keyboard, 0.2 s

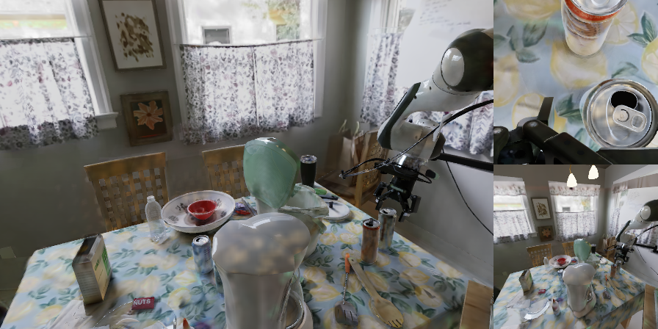R 466 563 850, -36 91 -20, -47 1 89, 88. Camera 701, -2 37 93, 100 6 0

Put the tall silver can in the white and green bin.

> r1
